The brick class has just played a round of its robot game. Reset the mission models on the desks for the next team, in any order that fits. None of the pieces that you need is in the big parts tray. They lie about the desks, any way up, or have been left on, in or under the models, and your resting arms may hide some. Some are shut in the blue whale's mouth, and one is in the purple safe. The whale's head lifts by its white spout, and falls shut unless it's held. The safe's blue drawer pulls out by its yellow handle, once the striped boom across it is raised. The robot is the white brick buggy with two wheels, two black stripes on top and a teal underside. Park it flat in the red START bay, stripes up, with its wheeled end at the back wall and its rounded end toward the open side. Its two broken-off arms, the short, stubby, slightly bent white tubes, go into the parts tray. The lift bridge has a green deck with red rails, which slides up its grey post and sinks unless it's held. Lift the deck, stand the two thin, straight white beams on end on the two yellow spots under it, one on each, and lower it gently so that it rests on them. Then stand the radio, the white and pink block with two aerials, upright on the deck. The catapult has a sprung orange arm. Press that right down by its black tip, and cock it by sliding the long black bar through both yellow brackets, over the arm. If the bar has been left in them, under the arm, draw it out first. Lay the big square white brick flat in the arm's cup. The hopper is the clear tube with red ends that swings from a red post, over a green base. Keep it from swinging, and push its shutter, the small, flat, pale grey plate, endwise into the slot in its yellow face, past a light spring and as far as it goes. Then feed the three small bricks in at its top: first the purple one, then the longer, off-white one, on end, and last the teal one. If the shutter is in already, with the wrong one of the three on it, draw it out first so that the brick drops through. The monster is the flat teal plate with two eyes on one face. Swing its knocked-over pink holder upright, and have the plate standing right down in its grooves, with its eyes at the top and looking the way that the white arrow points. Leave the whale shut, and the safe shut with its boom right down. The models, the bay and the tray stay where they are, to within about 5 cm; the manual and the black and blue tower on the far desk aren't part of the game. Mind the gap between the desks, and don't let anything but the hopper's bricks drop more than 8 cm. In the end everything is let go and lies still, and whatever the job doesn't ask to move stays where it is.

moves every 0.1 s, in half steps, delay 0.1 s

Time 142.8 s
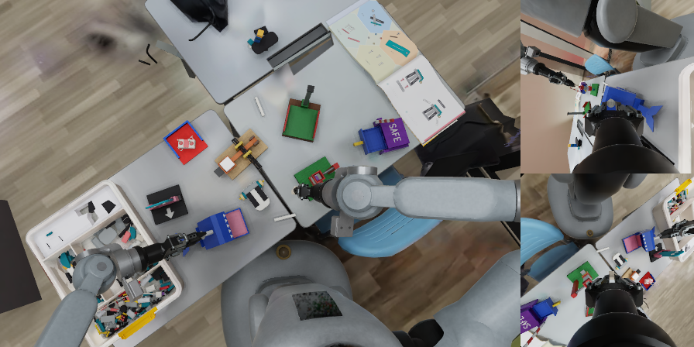C582 R526747274466593513406465501016e632638258 L461761242578555531461581457026e395658154

R534508517525476488490
R533508520528476489490e515506489
R534510517528476489490e517510490
R533516514525478488490
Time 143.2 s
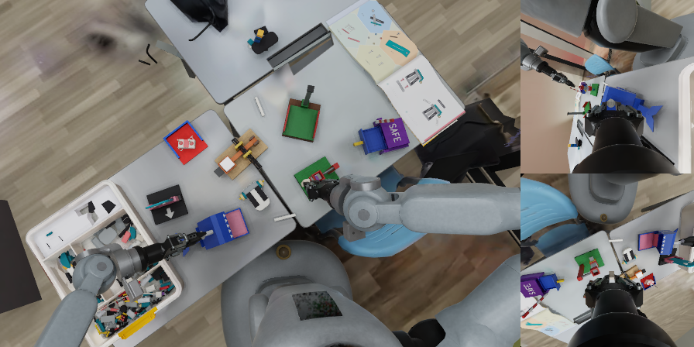C582 R532748279470591527406475477016e634637256 L461761242578555531461581457026e395658154

R531518510521480488490
R527514510520482491490
R522510510516486492490
R512506503507494497490
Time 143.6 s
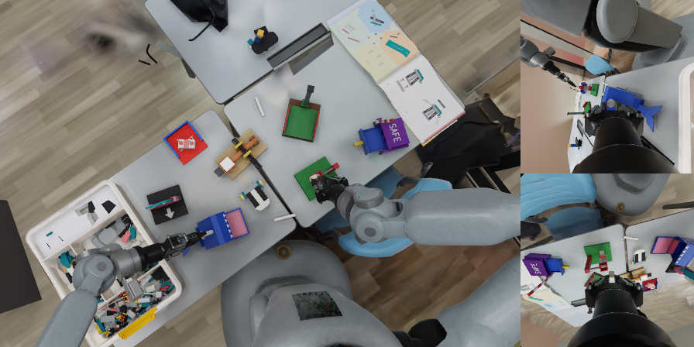C582 R539751283471587540410490458016e636638255 L461761242578555531461581457026e395658154

R511506504505494497490e512510492
R510506508510492498490e512512492
R512510503507494497490
R511508499505494497490
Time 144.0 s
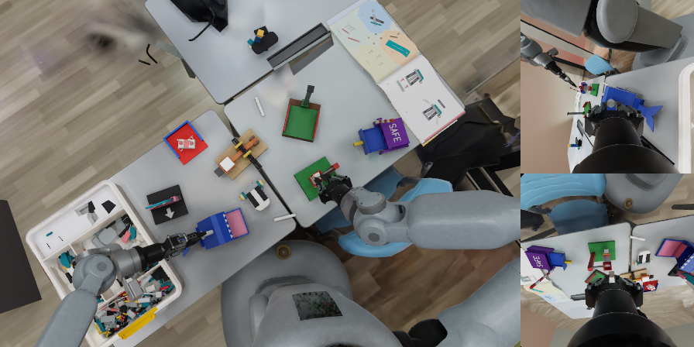C582 R541752284471585544412494453016e637639254 L461761242578555531461581457026e395658154

R510506502505494497490
R510508502505494497490
R508506503505494497490
R506506499
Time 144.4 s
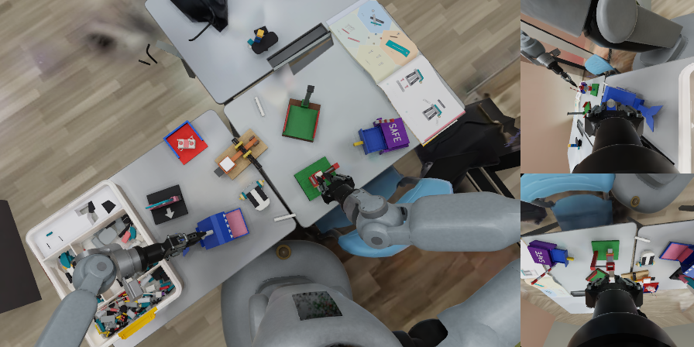C582 R543754286471583547414499448016e638639253 L461761242578555531461581457026e395658154

hold
hold
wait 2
R499516498 L505500502497500503490
R499530498499500498490 L509500505495500509490
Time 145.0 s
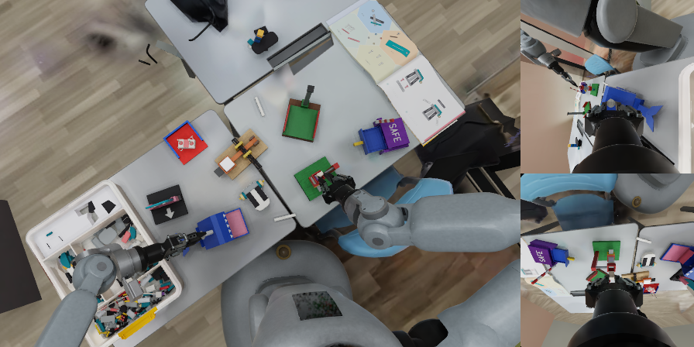C582 R543754286470583547415499448016e638640253 L461761242578555531460581456026e395658153

R501530497 L513500505495500513490
R503520501 L515500504496500515490e507510481
R501512497 L520500506493500523490e506514484
L526502508491500528490
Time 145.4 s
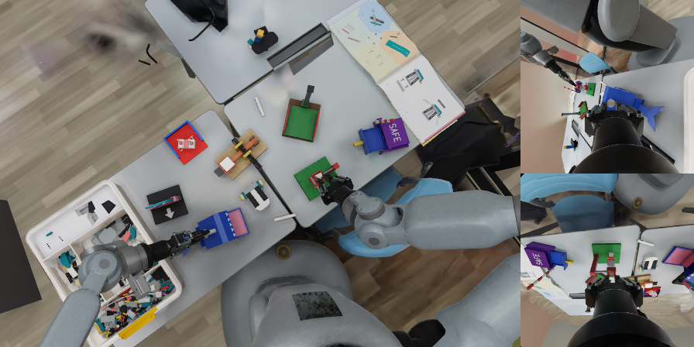C582 R543759285471584546415500448016e636642256 L463761243573562529454576454026e395659152

R498500501502500499514 L531504510489502534490
R498500501502500499512 L534506511486504537490
R498500501500500500509 L534508511487504539490
L534510511489502538490
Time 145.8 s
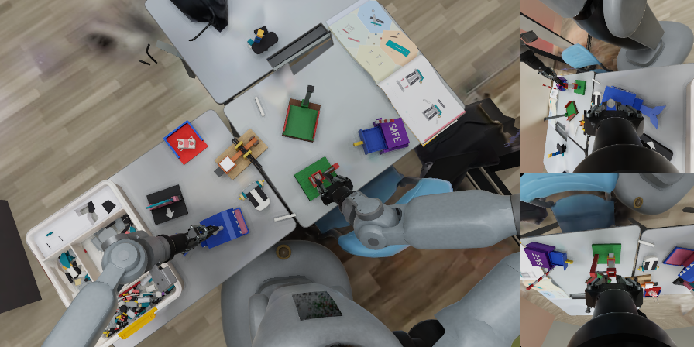C582 R543760285472584547415500448025e636642256 L470762246554582522437556446026e393661158

L531514510488502536490
L531516510486504537490
L528516509487504534490
L523516507490504531490
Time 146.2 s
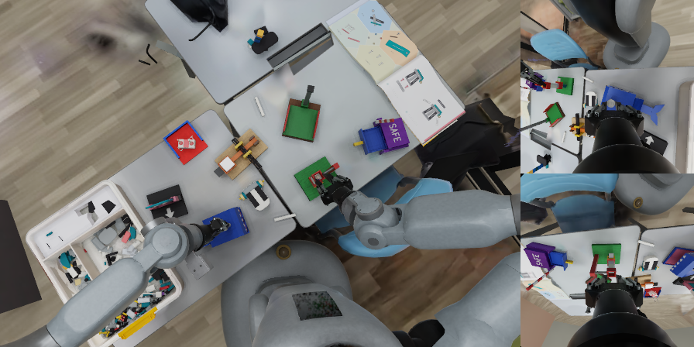C582 R543760285472584547415500448026e636642256 L476764248533593514427535442026e390663179

L518514505491504524490e518494620
L512512503493504519490e522490600
L510510502494504516490
L509508500495504513490
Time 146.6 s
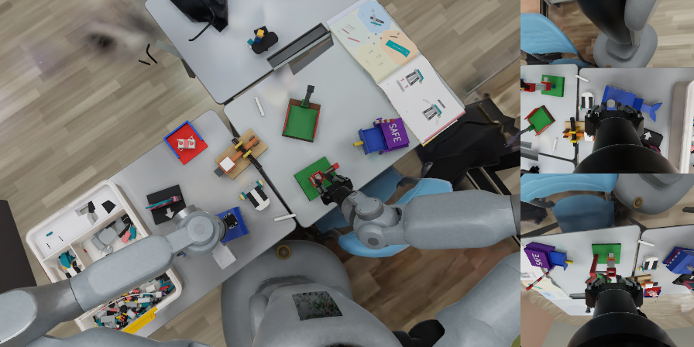C582 R543760285471584547415500448026e636642256 L479767250514599507421515440026e393663205

L507508501495502513490
L506506499496502511490
L506506499497502508490
L506508499495502509490
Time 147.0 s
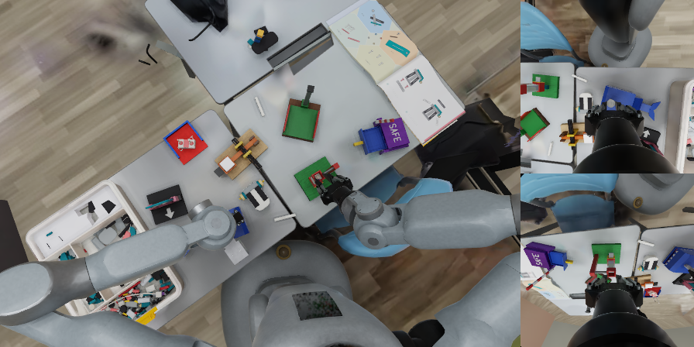C582 R543760285471584547415500448026e636642256 L481769250507600504420508440026e397664216

L506508499495502509490
L504504498498502505490
hold
L501502497500502500519
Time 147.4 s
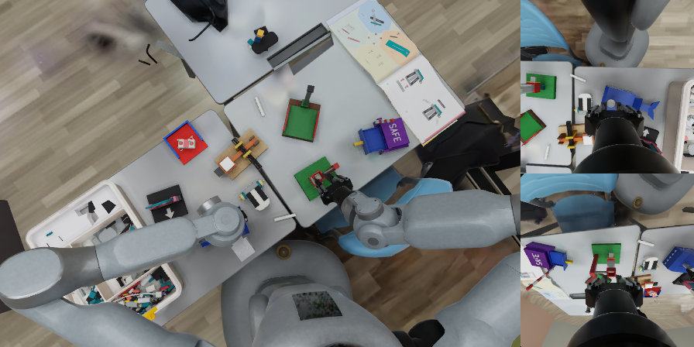C582 R543760285471584547415500448026e636642256 L482770251502600502420503440026e400664222

L501502497500502500519
L500502496500502500515
L497502495
L499502494
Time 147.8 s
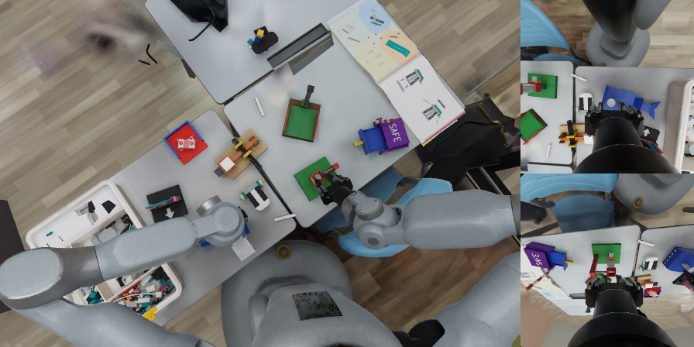C582 R543760285471584547415500448026e635642256 L482770251502600503420503440043e400664222

L499502494
L499502494
L499502494
L499502494
L499502494
L499504494
L499502494
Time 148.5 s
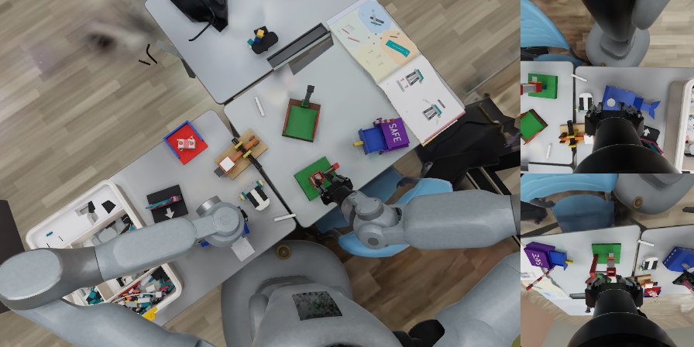C582 R543760285471584547415500448026e636642256 L482769251502600503420504440044e400664222

L500502496
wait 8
R507462492 L503464501
R515424484 L505426502499496498500
R531438510502508495490 L520444515499488489500
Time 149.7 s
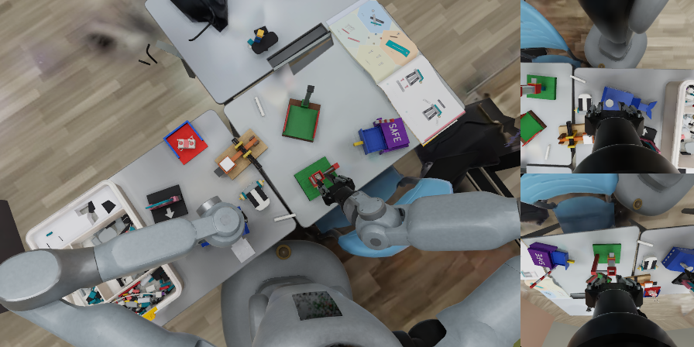C582 R545755284472584546415500448026e637640254 L482765250502600501420502440044e399663222

R546472538501516488490 L528484518498484486500
R554488550500518487493e510500489 L527502521497480484500e498498496
R532490536503510492500e509506491 L516500515499488489500e499494498
R531498534501510493492 L510504513498488492500
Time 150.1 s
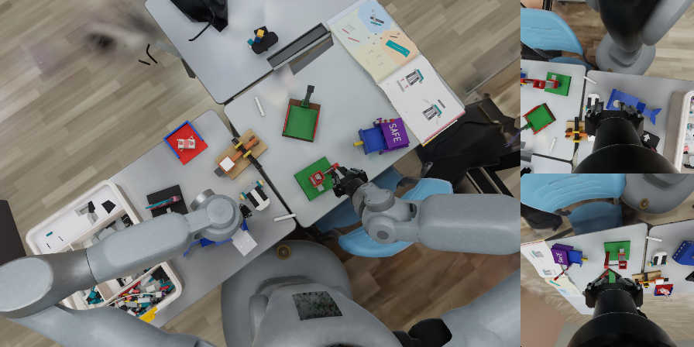C582 R553749290482586549411507456017e641636249 L487761253511599500427509432044e398661220

R545504541499516487492 L522508514497484488500
R554500555500518485494 L524510520496480486500
R535500539500510491500e499504503 L517506514498488490500
R532516536501510493500e496514511 L516506515499488489500
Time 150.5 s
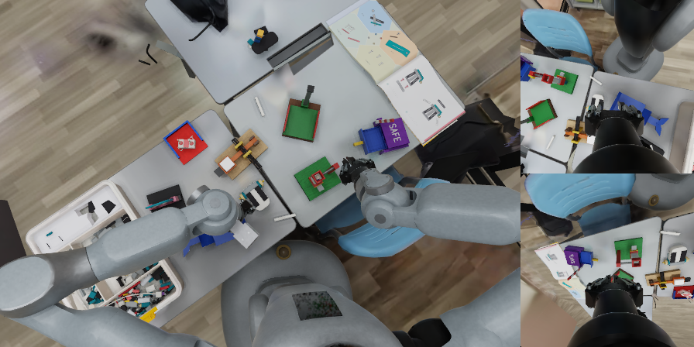C582 R561749298494587549408513464007e640635250 L491763255519598499435512425044e398663219

R541536536499514489500 L525508517498482486500
R548542542499516487500 L526512519495480485500
R531528525498510492500 L516506515498488490500
R522542514499506494494 L514506516498488492495
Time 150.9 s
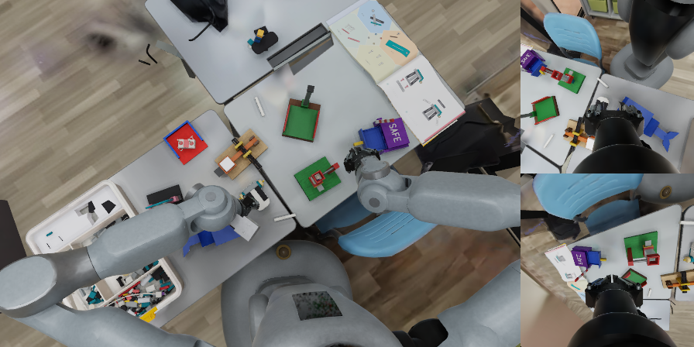C582 R568754306504587549406519472006e637638254 L496765257528596500445516418044e398666219

R518562511500506496494 L524508518499482487495
R525576511497506495500e487550528 L525510517498480486500
R518552505498504496500e494540516 L515506513498488490500e502490504
R514552507498504496500 L514506516498488490500e503486507
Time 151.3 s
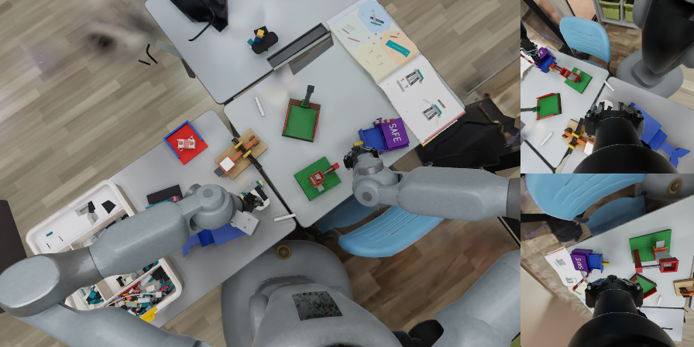C582 R571764309508587549406522475000e634643258 L501766260535594502455519413039e398669218

R512562512500504496500 L522508519497484488500
R518574510500506496500 L525512515496482486500
R516552501 L517506512498488490500
R510524498e501520502 L522508519498482486500e503498507
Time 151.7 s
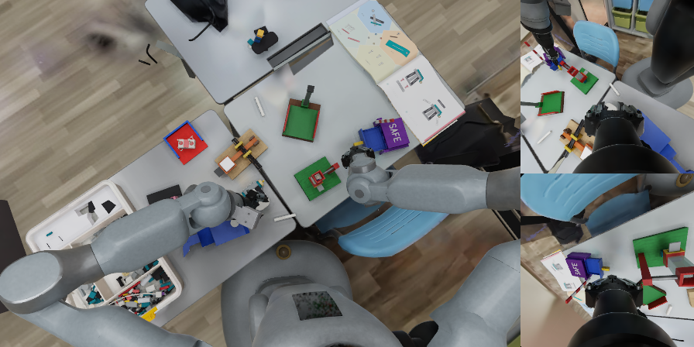C582 R574776311511586549405525479000e630650263 L505768262544590503466520408039e398669219

R504506498e505510497 L537512527497474479500e505502511
R504504498 L536520525493472479500
R504502498 L540520525494472477500
R504502498 L540518530495472476495
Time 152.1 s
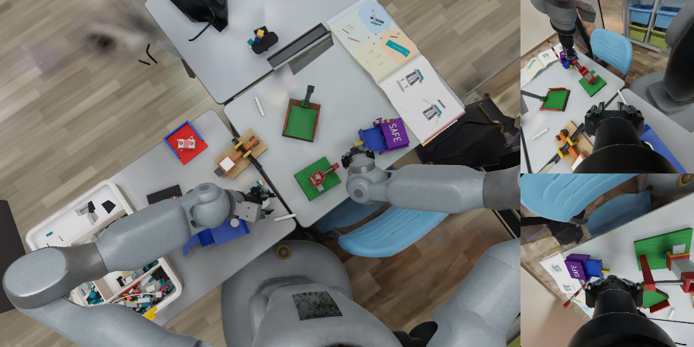C582 R574778311512586549405525479000e630652263 L513771267555583509487520403039e399671221

R503502497 L539516528494472477495e513508523
R503502497 L538516531494470478495e516502530
R504502498 L537520527495472480500
R504502498 L539522522493472479500
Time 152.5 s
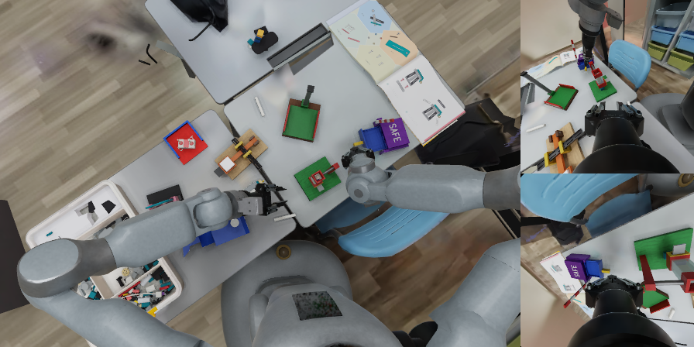C582 R574778311512586549405525479000e630652263 L522774273566572519511516402034e402675224

R503502497 L539518526494472477500e521524526
R501502497 L523508520498484486500e519496531
L516514515496486491500
R504502498 L522510523496482486500
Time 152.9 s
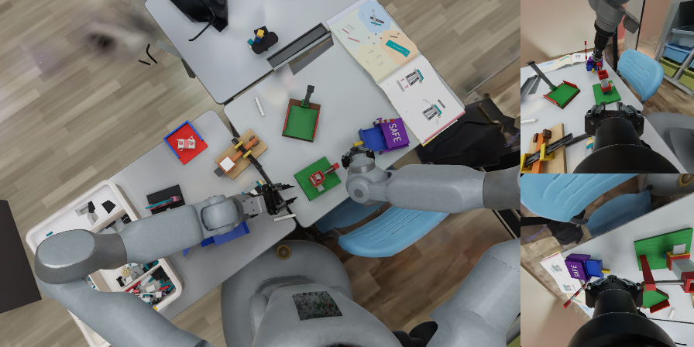C582 R574778311512586549405525479000e630652263 L529777276572564528528510404033e405679228

R503502497 L522514514496484486500
R503504497 L511506515499490494500e519488531
R504504498 L510502513499490494500e523478540
R503502497 L510504513499490494500
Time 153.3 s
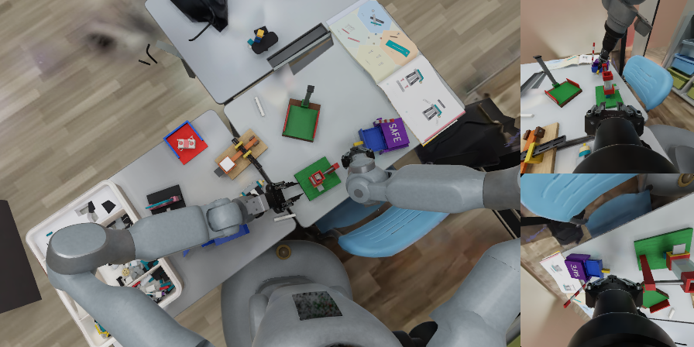C582 R574778311512586549405525479000e630652263 L533779279574559533538505408033e408682232

R503502497 L509510505497492495500
R503502497 L509506509499492494500e519492527
R504502498 L508502512500492496500e522482534
R504502498 L504506509499494498500
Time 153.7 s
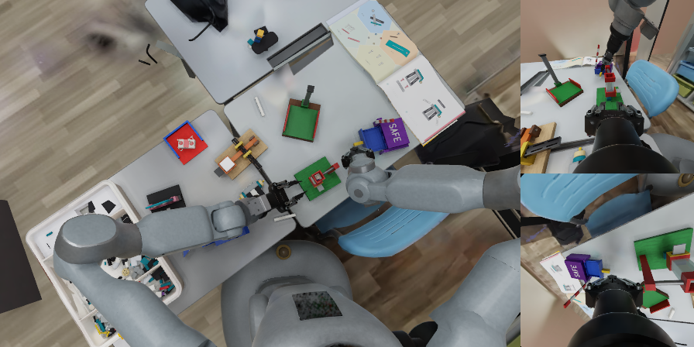C582 R574778311512586549405525479000e630652263 L536780280575555537543502410033e411681236

L506504508498494496500
L506504508497494495500e521488528
L504500509e521484526
L496502506
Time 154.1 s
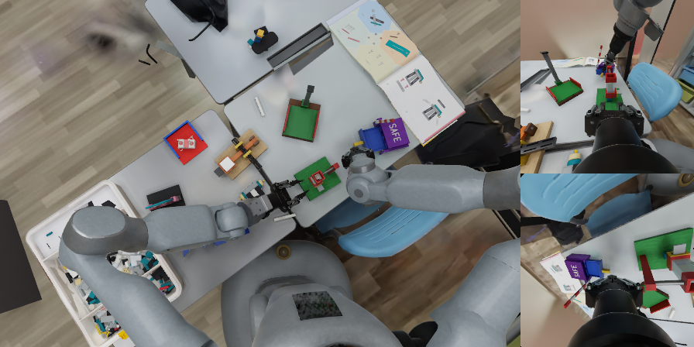C582 R574778311512586549405525479000e630652263 L538780281575553539547499412033e415680241

L495502504
L498500505
L498500505
L498498505
L498498505
L497498503
L497498503
L498498505
L498498505
L498498505
L498500505
R502522510 L508510514
R506542522 L522520523
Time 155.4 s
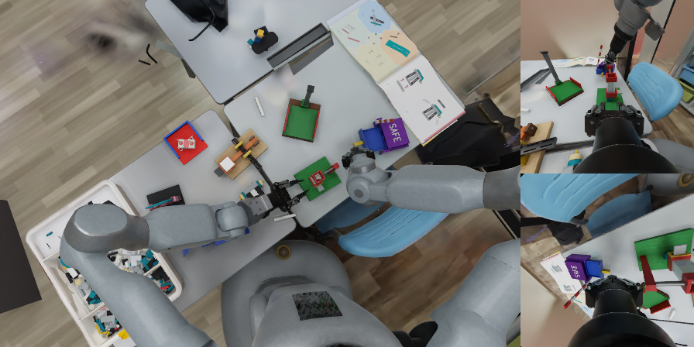C582 R575779311512586549405525479000e630653263 L538781282575554539547499412033e417679242

R509546524 L525520521e546496543
R511538524 L520516519e548486546
R524520518 L515516513
R538506516 L512516512
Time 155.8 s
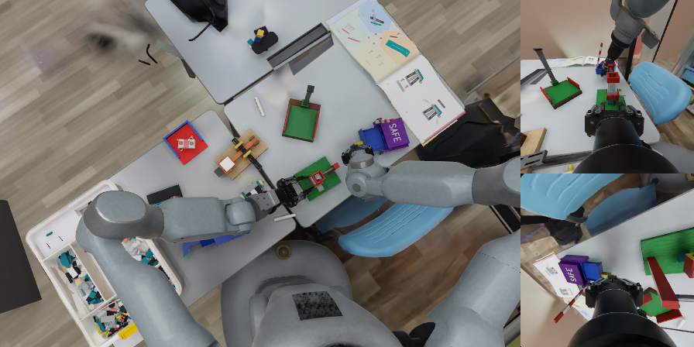C582 R577787315512587549406525479000e629657264 L543785285575554539547499412033e424679249

R547498516 L508508507e528488522
R545496517 L503500505e527478525
R545496517e532500474 L497500503503502501467
R547496516e534502473 L496502502501500502467
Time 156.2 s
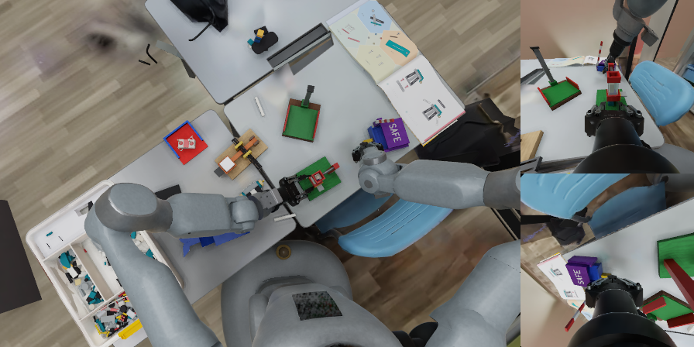C582 R586787318512587549406525478000e633656261 L544786286575554539547499412027e429677253

R530496513 L497500503501500502479
R516498510 L499500503500500500485e521482517
R506496508 L490494498500500500485e516474515
R503496505 L479490492501500502485
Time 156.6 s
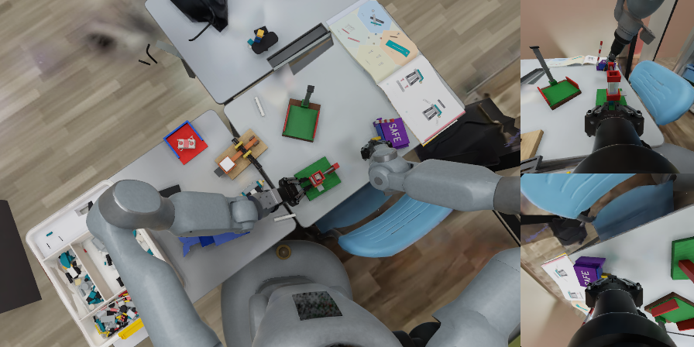C582 R592787319512587548406525479000e637656258 L544786286575554539546500411016e430675254

R500496504 L460486481
R502496504 L448482473
R502496504 L456462476
R500496504 L472440482e468444479
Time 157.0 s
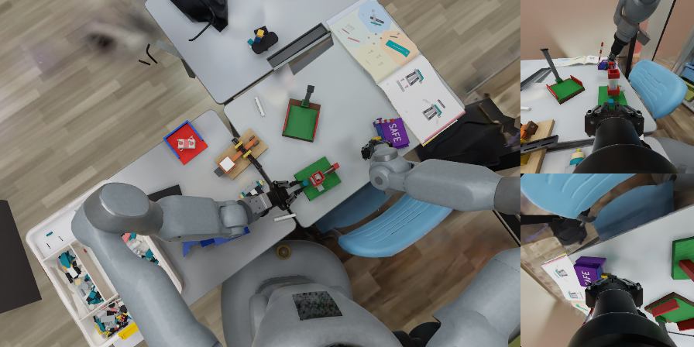C582 R592787319512587548405525479000e638656257 L536783282574554539547500412016e425670252

R500496504 L482430484e469442477
R502496504 L482434484
R502496504 L482432484
R500498504 L483428486
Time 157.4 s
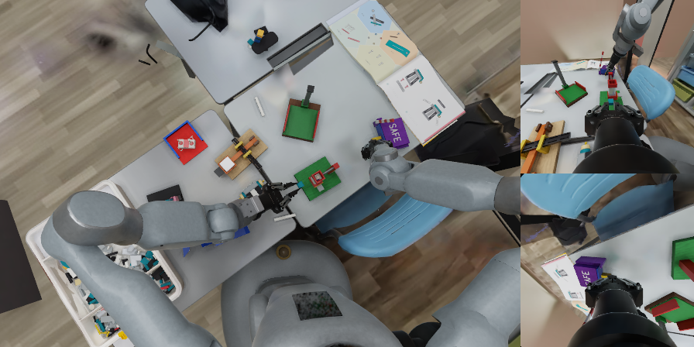C582 R592787319512587548405525479000e638656257 L531769280574554539547501411016e418659246

R500498504 L491456489
R502498504 L491456489499498498490
R502496504 L483442488
R500498504 L484428490
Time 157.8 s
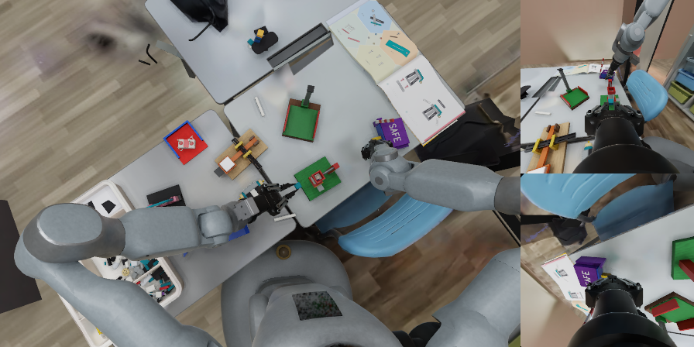C582 R592787319512587548405525479000e638656257 L528758278574554540547500412016e413650240

R500498504 L491456489e472480458
R502498504 L525484506500494500490e502510504
R502496504 L554496521499492498490
R500498504 L560492516499496498490
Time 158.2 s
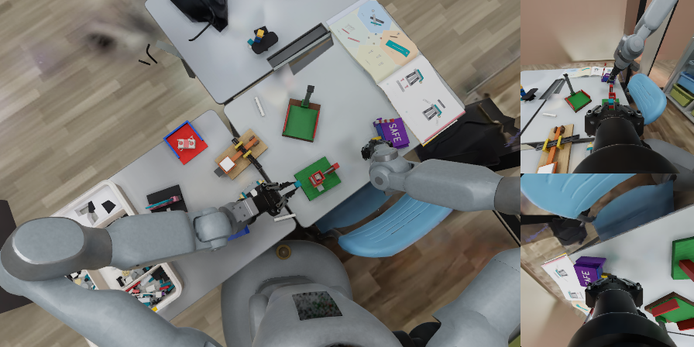C582 R592787319512587548405525479000e638656257 L529751278573554542550500413016e411647236

R500498504 L540506519
R502498504 L533514518
R502496504 L524516520
R500498504 L521510517
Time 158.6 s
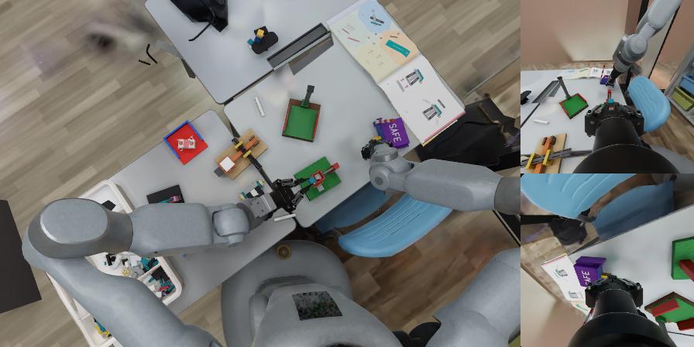C582 R592787319512587548405525479000e638656257 L538753281572554542551499414016e417650244

R500498504 L517508514
R502498504 L514508511
R502496504 L511506510500498500490
R500498504 L508504507
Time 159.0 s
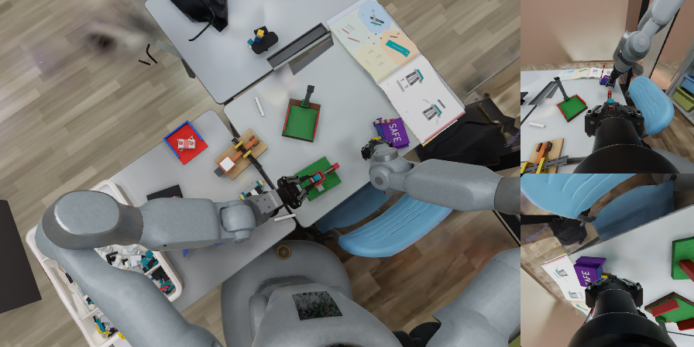C582 R592787319512587548405525479000e638656257 L541754284572554543551500414016e421652248

R500498504 L508504507
R502498504 L508506507
R502496504 L508504507
R500498504 L505502506
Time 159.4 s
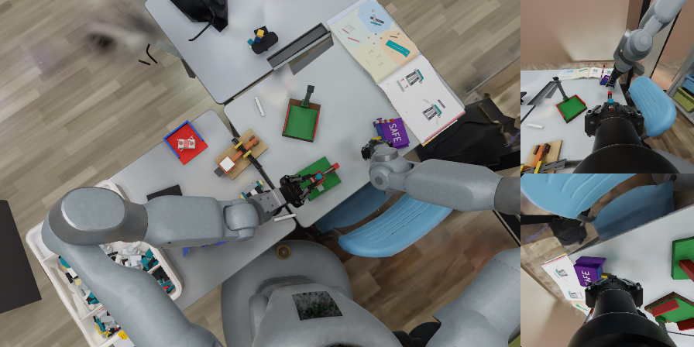C582 R592787319512587548405525479000e638656257 L543755284572554543551499414016e422653249

R500498504 L503500505
R502498504
R502496504 Le495508498
R500498504 Le495508498
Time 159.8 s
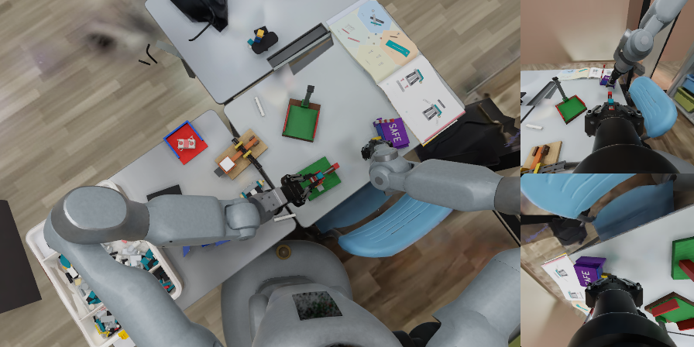C582 R592787319512587548405525479000e638656257 L544755285572554543551500414016e423653250

R500498504
R502498504
R502498504
R500498504
R500498504
R500496504
R502496504
R502498504
R500498504
R497468497499500498500 L499510498
R491440491498502501500 L499520498
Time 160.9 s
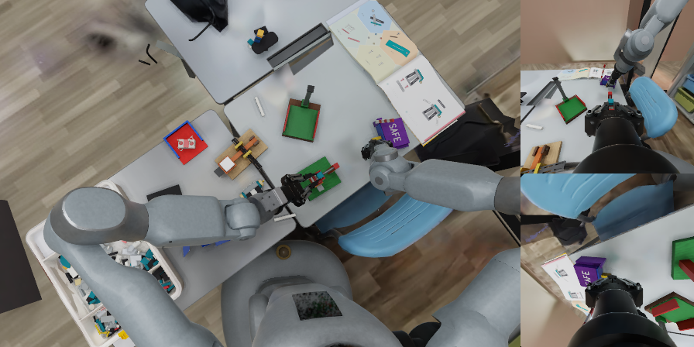C582 R592786319512587548406525479000e638655257 L544756285572554543552500414016e422655249

R486436493 L499522498
R458460500498508505514 L499516498
R432478505493516510508 L499510498
R417482512494516511506e468516530 L501510497
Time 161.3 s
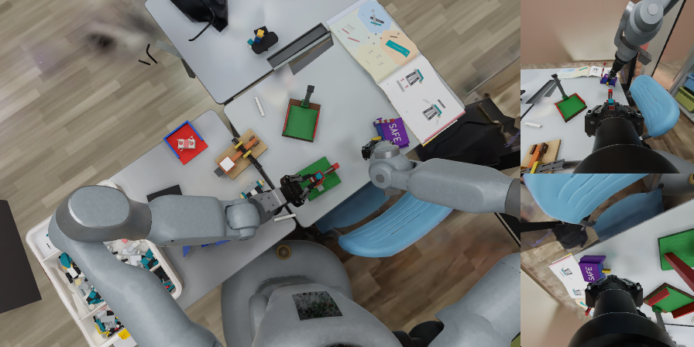C582 R587778317513589544404523484005e639651256 L543759285572554543552500414016e423657250

R454490510499508507500e487516515 L502506499
R451496507497510508500
R437498507492518510500
R419494515492518512500
